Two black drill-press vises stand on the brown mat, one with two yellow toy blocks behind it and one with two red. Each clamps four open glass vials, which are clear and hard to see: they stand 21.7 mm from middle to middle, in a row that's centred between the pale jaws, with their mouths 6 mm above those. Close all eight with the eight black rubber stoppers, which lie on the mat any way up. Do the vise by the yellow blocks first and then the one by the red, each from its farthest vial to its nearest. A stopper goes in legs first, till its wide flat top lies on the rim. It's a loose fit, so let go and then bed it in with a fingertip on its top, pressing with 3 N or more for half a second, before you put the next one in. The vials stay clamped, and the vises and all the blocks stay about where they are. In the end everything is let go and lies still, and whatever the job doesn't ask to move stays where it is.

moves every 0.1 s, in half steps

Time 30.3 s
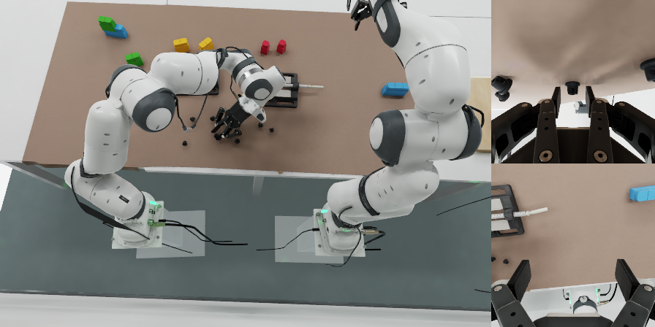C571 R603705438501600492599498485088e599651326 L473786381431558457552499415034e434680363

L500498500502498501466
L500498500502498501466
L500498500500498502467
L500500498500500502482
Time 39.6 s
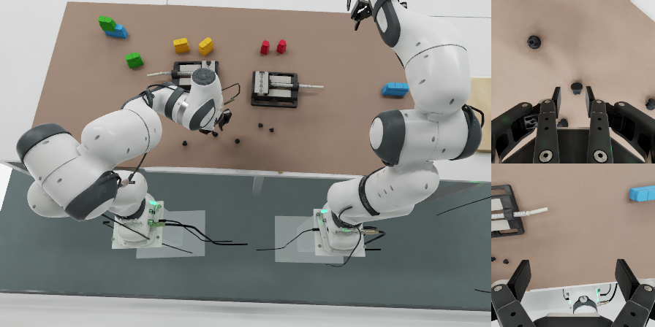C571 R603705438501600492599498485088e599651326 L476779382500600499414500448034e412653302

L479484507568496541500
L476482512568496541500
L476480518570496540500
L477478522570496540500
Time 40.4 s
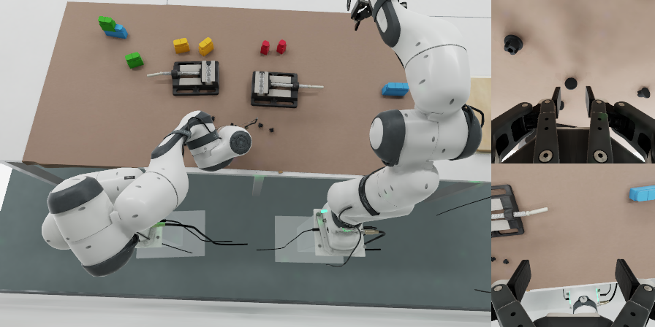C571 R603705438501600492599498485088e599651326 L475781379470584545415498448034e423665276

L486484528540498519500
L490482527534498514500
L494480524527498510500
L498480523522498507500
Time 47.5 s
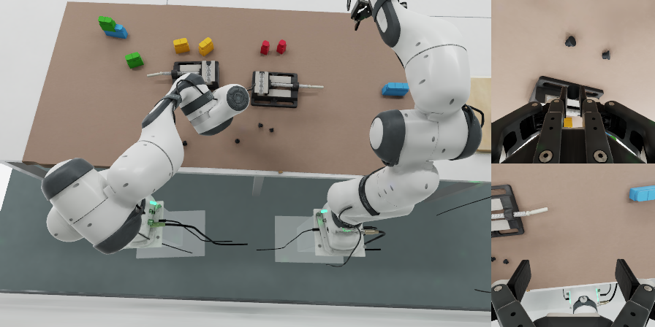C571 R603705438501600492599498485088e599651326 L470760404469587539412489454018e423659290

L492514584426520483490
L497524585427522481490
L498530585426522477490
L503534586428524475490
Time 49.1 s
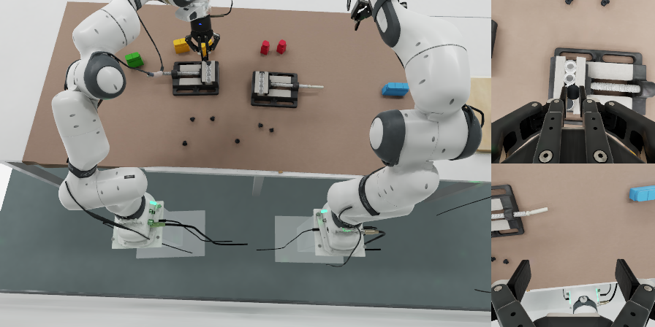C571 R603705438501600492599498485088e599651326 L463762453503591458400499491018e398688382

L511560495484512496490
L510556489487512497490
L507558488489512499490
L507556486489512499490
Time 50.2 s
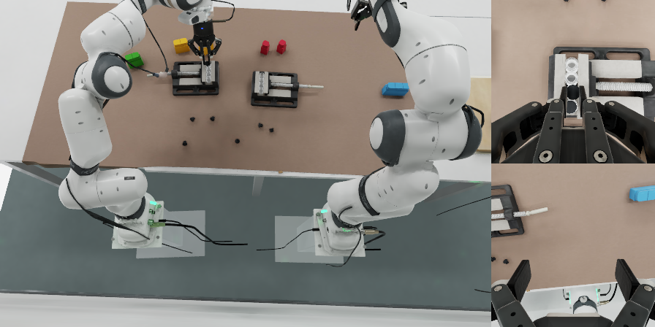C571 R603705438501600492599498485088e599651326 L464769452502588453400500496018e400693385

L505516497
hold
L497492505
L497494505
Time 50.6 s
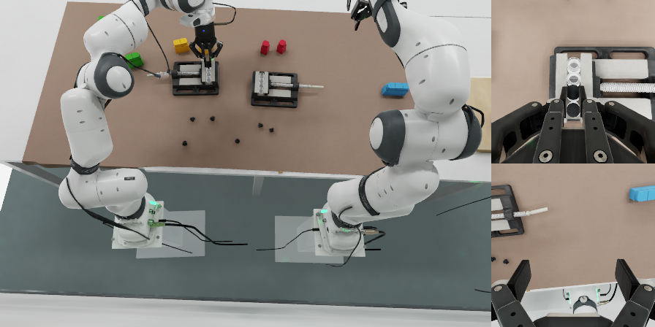C571 R603705438501600492599498485088e599651326 L465771452502588452400500496018e401695386

L496500501
L498504499
L498506499
L498506499
L498506499
L500506498
L500506498
L500506498
L500504498
L500504498
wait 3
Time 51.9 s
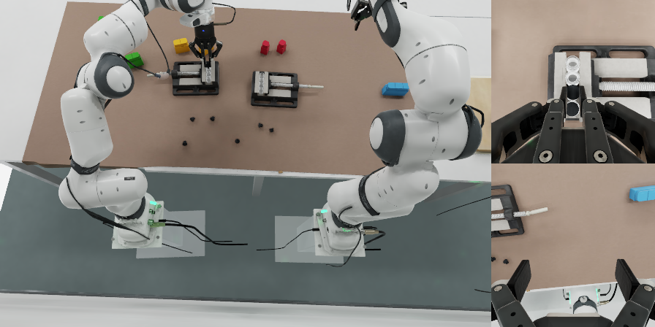C571 R603705438501600492599498485088e599651326 L465771452502588452400500497018e400695386

hold
hold
hold
hold
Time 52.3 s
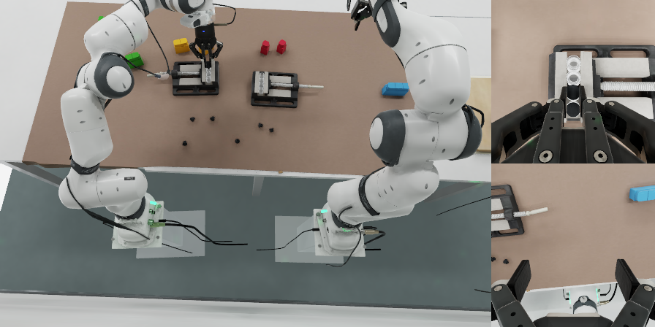C571 R603705438501600492599498485088e599651326 L465772452502588452400500497018e400695386

L498498499
L498496499
L498500499
L498502499
L498506499
L496506499
L496506499
L498506499
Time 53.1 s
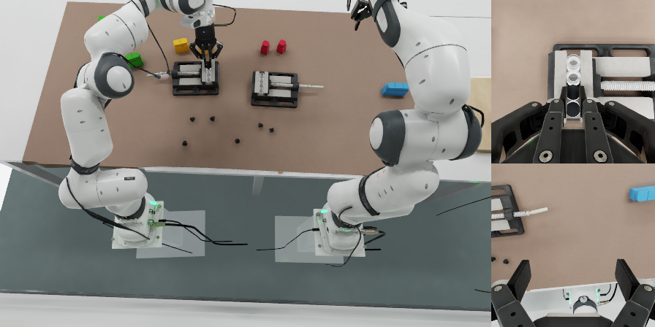C571 R603705438501600492599498485088e599651326 L465773452502588453400500497018e400695386

L498506499
L498504499
hold
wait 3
L500498498498500500514
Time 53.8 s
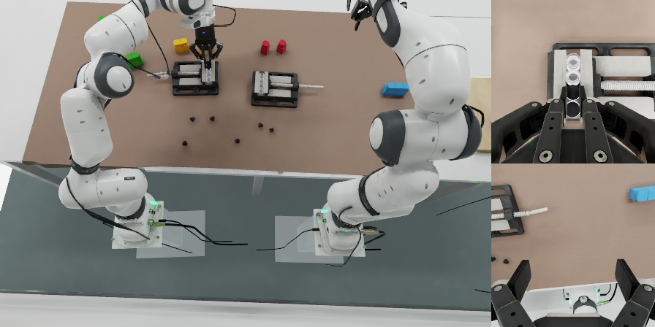C571 R603705438501600492599498485088e599651326 L465773452502588453400500497018e400695386

L500494498498500500513
L499484496498500500513
L499476496498500500506
L500472492
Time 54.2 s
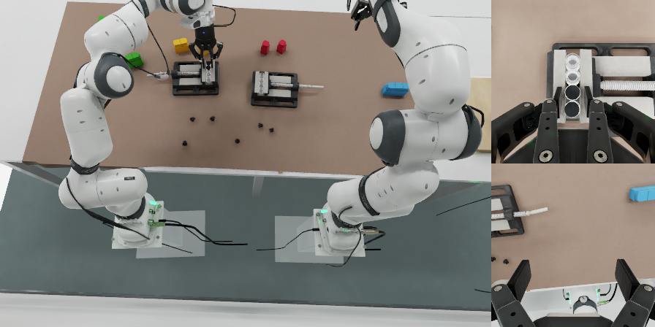C571 R603705438501600492599498485088e599651326 L465773452502588453400500497031e400695386

L501470487
L501472487
L500478485
L501482487
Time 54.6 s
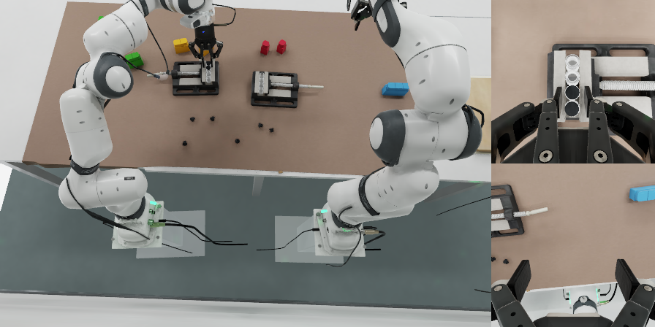C571 R603705438501600492599498485088e599651326 L464772452501588453400500497031e400694385

L501484487
L501484489
L501482489
L504482491
L504482491
L504482491
L504482491
L504482491
L504482491
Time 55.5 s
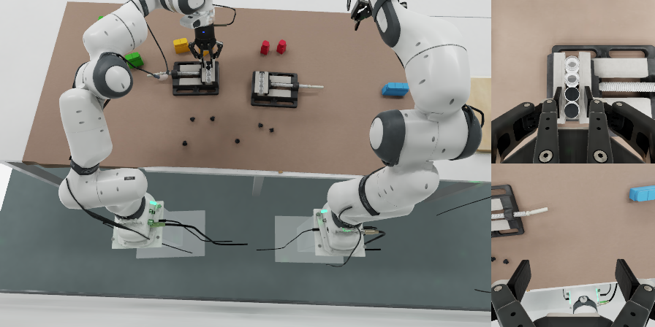C571 R603705438501600492599498485088e599651326 L464772451501588453400500497031e400694385

L502484491
L502490493
L503494497
L503498497
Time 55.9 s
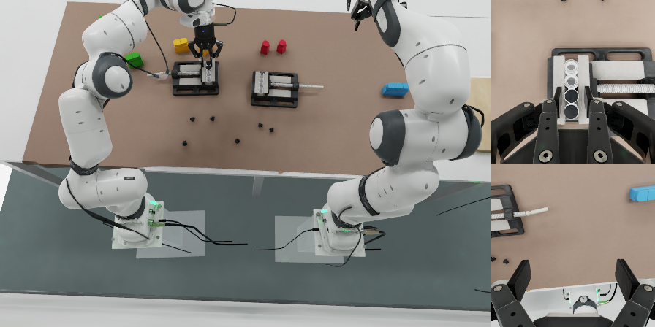C571 R603705438501600492599498485088e599651326 L464770451500588453400499498031e400693385

L503500497
L503500497
L503500497
L503500497
L505500497
L503500497
L504502499
hold
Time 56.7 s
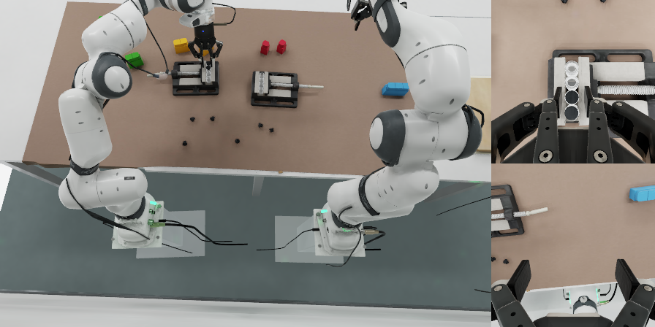C571 R603705438501600492599498485088e599651326 L464770450501588452400500497031e400693385

hold
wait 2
L502506500500498500474
L502510501500498500474
L502514501500498500475
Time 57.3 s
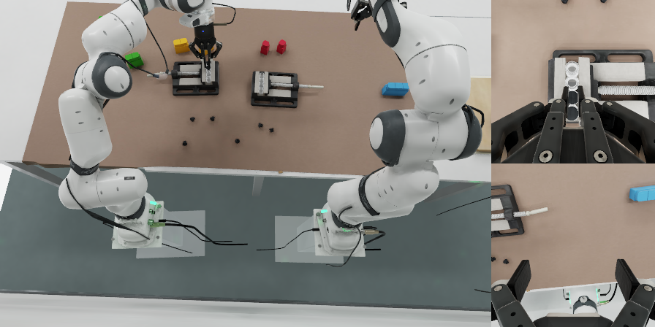C571 R603705438501600492599498485088e599651326 L464770450501588452400500497009e400693385

L502518501500498500490
L502520501
L503522503
L503524505
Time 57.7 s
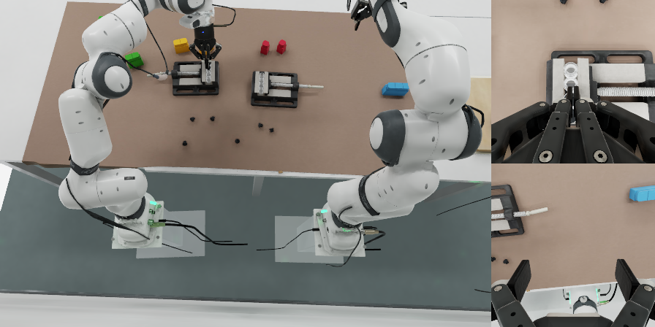C571 R603705438501600492599498485088e599651326 L464771450501587451400499498004e400693385

L506524507
L506524507
L506526509
L506528509
L506532509
L506534507
L506538507
L506542507
L506544507
L506544507
L506544507
L506546507
L506546507
L506544507
L506544507
L506546507
L506544507
L506544507
L506544507
L506546507
L506544507
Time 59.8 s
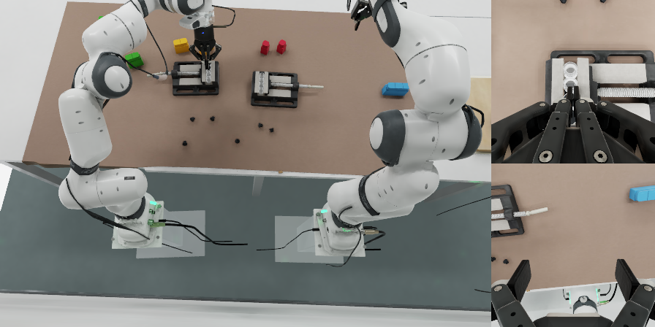C571 R603705438501600492599498485088e599651326 L464772450501587451400500497004e399693385

L506536507504498499530
L506526507504498499530
L506506507504498499530
L503488505504498499517
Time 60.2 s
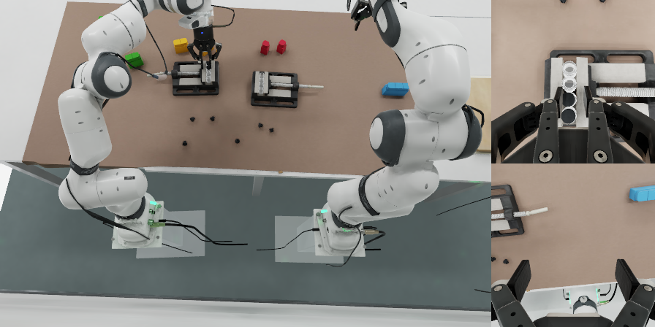C571 R603705438501600492599498485088e599651326 L463772450502587451400500497032e399693385

L514470490504492499505
L521454476503486497500
L530454445503474495500
L535462417504464493500
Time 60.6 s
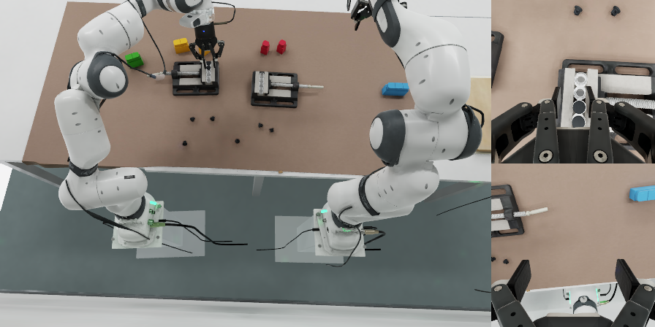C571 R603705438501600492599498485088e599651326 L469766446509586450401504488034e397689382

L540480381502452491500
L539496352498442490500
L536508332492438494500
L531518325490434494500
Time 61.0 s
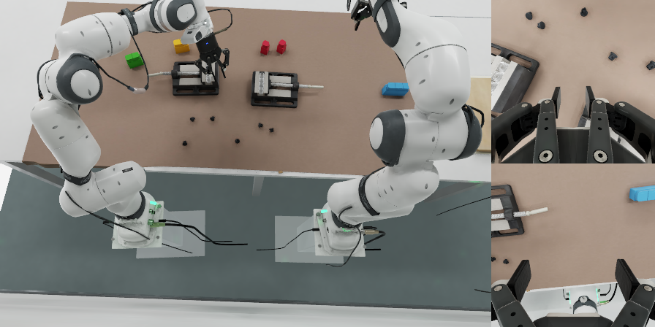C571 R603705438501600492599498485088e599651326 L480761427533580450409513460034e387674369

L531530327487434497500
L530540332485436498500
L530560338482438500500
L533574343479440499500
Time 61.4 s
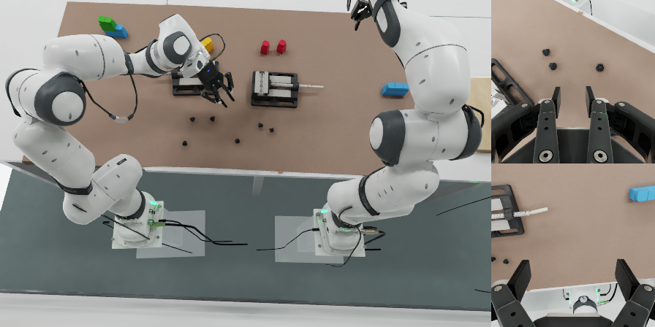C571 R603705438501600492599498485088e599651326 L490762400556568453429510430034e385660351

L528584363481448499500
L526586380483458498500
L523570410486468495500
L528546429489476490500
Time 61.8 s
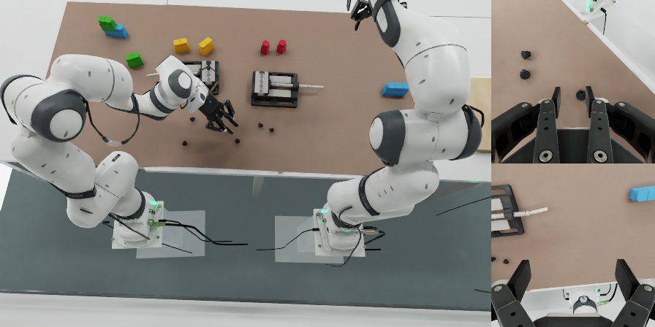C571 R603705438501600492599498485088e599651326 L493776381566563460449499414034e388656343

L528522454493486487500
L531506468497492486500
L529496483500498485500
L525494494503500487500
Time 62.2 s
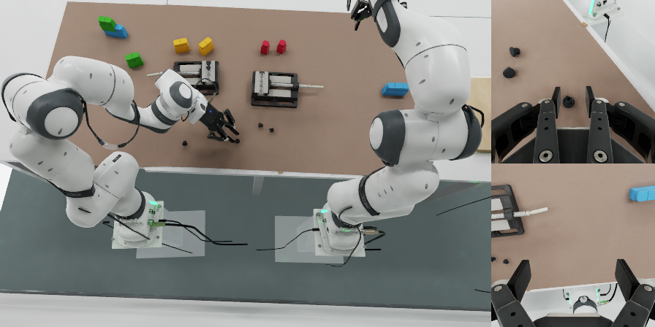C571 R603705438501600492599498485088e599651326 L494779375570560461454496411034e386657344

L521492501505502488500
L519492503506504490500
L519492503506504492500
L519492503508504492500
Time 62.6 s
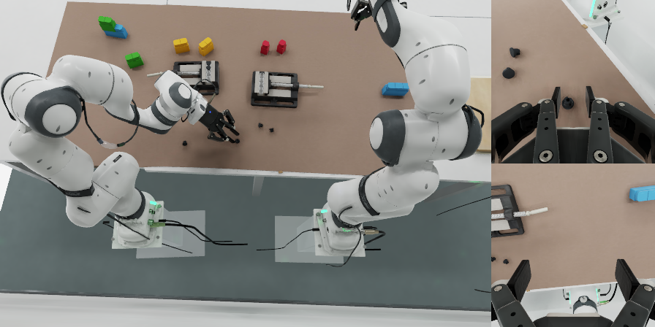C571 R603705438501600492599498485088e599651326 L494779375571559461455495411034e385658346

L519492503508504492500
L517492504508504492500
L517490504508504492500
L517490504508504492500
L517490504508506492500
L519490503508506492500
L519490503508506492500
L519490503508504492500
L517490504508504492500
L517490504506504492500
L517490504506504492500
L517490504506504492500
L517490504506504492500
L517490504506504492500
L517490504506504492500
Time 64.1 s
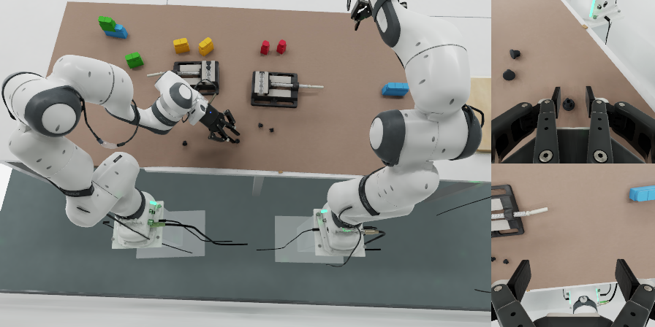C571 R603705438501600492599498485088e599651326 L495779375571559462454497411034e384658346

L514492505505504495500
L510492506
L506494507
L506494509
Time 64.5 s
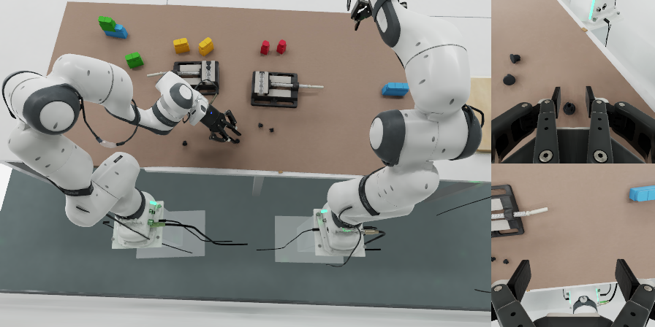C571 R603705438501600492599498485088e599651326 L496779374572558461454499411034e383659348

L504496509
L504496509
L504496507
L504496507
L504494507
L504494507
L504494507
L504494507
L504494507
L503496505
L503498503
hold
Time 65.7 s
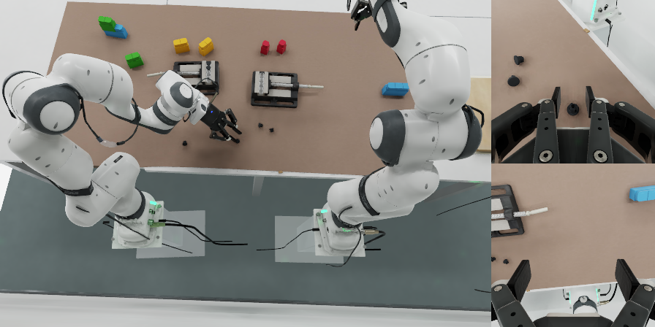C571 R603705438501600492599498485088e599651326 L497778376572558462454500411034e384659348

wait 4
L498508500
L496516501
L496524501
L498528500
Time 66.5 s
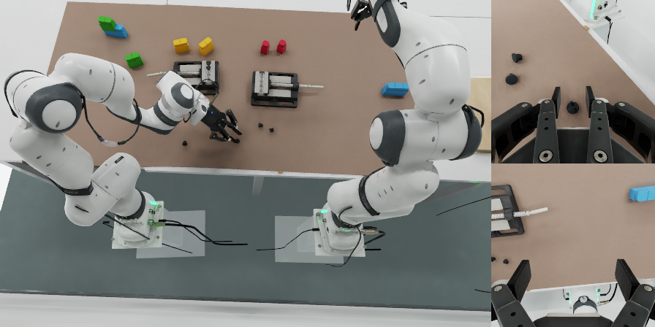C571 R603705438501600492599498485088e599651326 L497780375571559462453500412034e384659349

L500528500
L502524500
L502518501
L502514501
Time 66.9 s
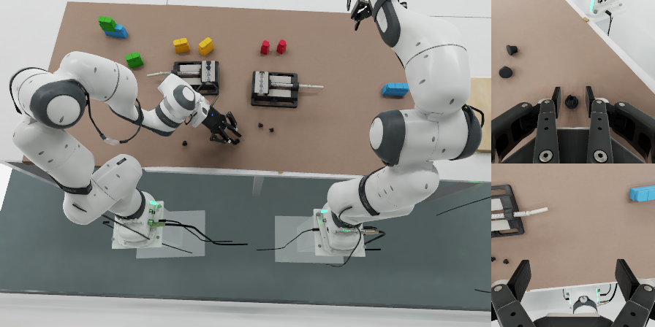C571 R603705438501600492599498485088e599651326 L496784375571559462453500412034e385661352

L502508501
L502506501
L502504501
L502504501
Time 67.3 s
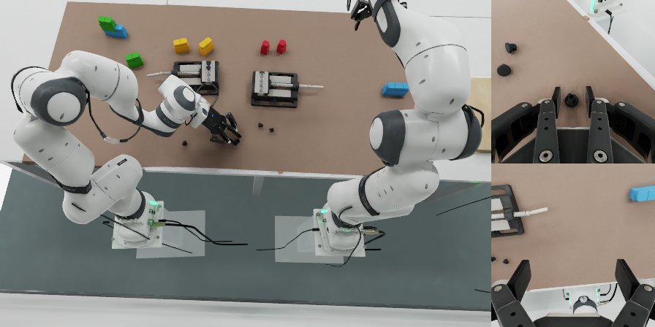C571 R603705438501600492599498485088e599651326 L496785375571559462453499412034e385662354

L503502503
hold
hold
hold
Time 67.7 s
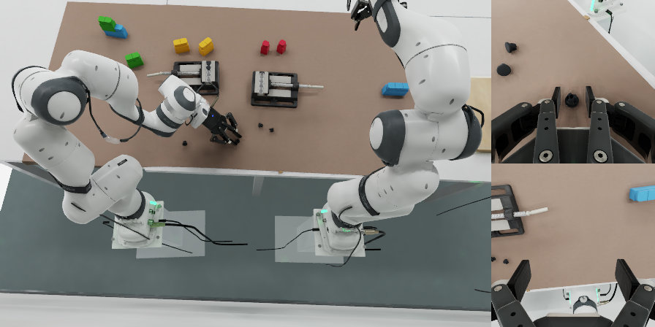C571 R603705438501600492599498485088e599651326 L497786375571559462453500412034e385662354

hold
hold
hold
hold
hold
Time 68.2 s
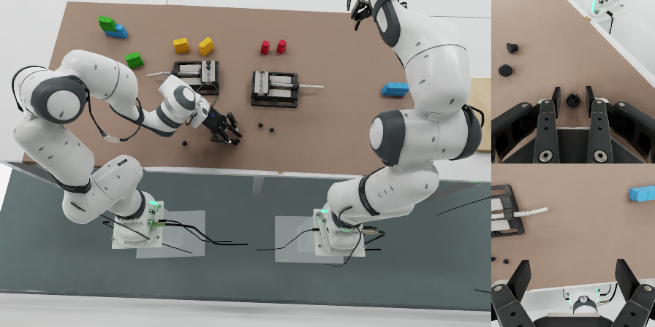C571 R603705438501600492599498485088e599651326 L497786376572558462453500412034e384662355

hold
hold
hold
hold
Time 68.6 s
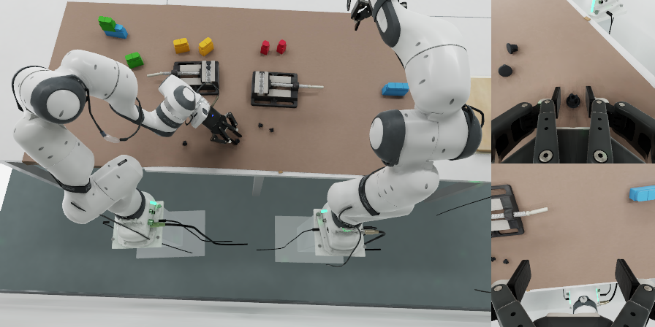C571 R603705438501600492599498485088e599651326 L497786376572558462453500412034e384663355

L500500500500500500466
L500500498500500500466
L500500498500500500467
L500500498500500500483
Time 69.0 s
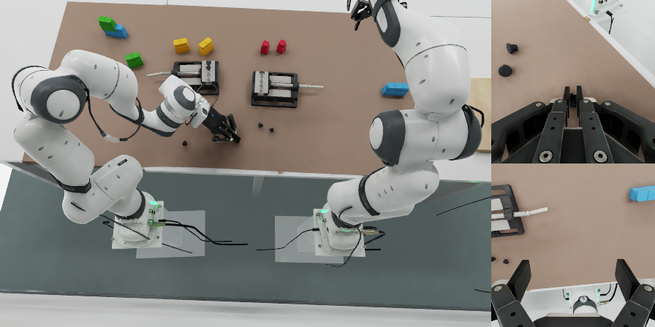C571 R603705438501600492599498485088e599651326 L497786376572558462453500412011e384663355

L500500498500500500490
L500500498500500500490
L500500498500500500490
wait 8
L500490500
L500480500
L498466500492494508490
L495456503483488516490
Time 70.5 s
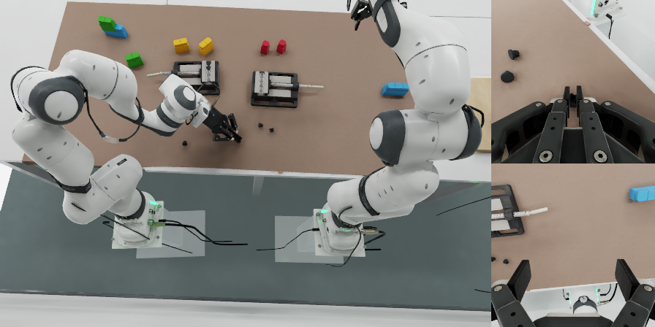C571 R603705438501600492599498485088e599651326 L498782375572557461453499412011e384662353

L489460505467476535490
L483472506455470552490
L481494507444460574490
L482508509436452590490
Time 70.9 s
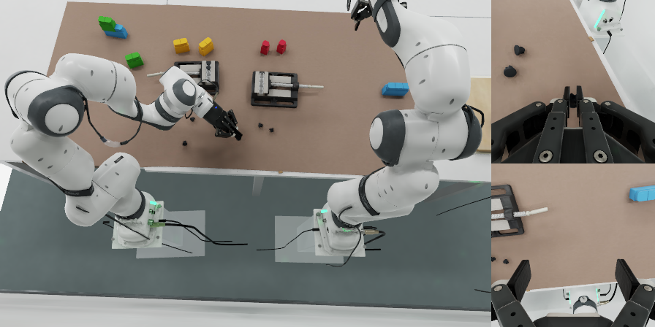C571 R603705438501600492599498485088e599651326 L498776375568560458471469410011e388657346

L482516511439448596490
L487516514456458579490
L491506515461458576490
L490502511471466557490
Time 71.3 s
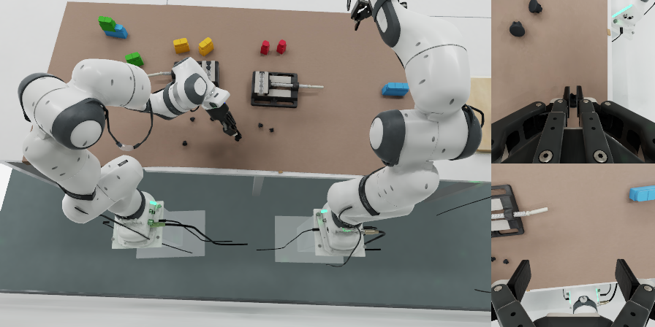C571 R603705438501600492599498485088e599651326 L498779376552572454507443418011e400655340

L488498511466458562490
L488496509471466548490
L490494509467458558490
L495492505472464546490
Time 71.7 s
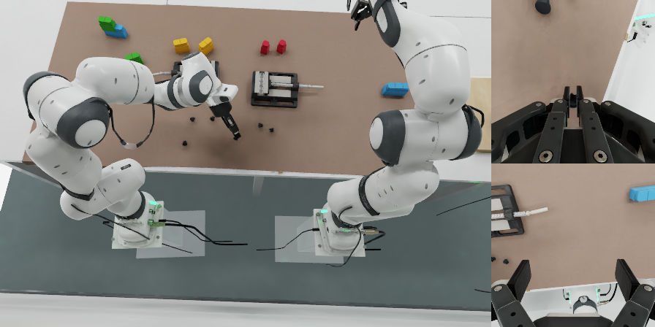C571 R603705438501600492599498485088e599651326 L496779377541578452537438431011e402655341

L499492504467454558490
L499492502474464546490
L499492504468452562490
L500494506468444570490
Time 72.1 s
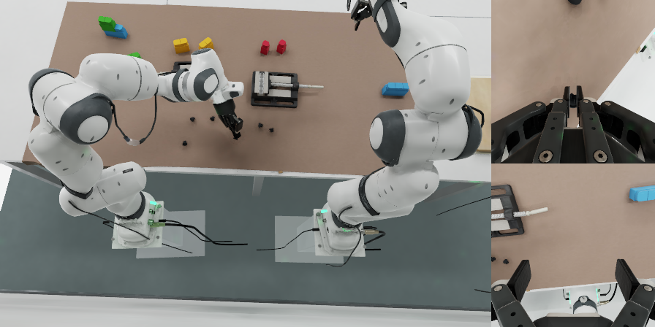C571 R603705438501600492599498485088e599651326 L496779377530581450565444449011e403657345

L500496506472450563490
L502498508472442571490
L500506508475442572490
L499514511476440578490
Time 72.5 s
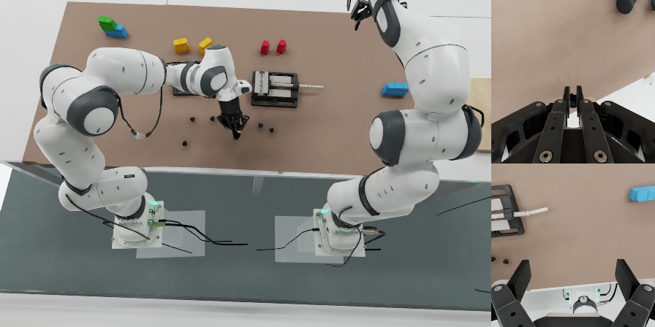C571 R603705438501600492599498485088e599651326 L495781377516583446591467477011e405660351

L500516510480448569490
L502518510484454560490
L502512510488466544490
L499506511494474534490
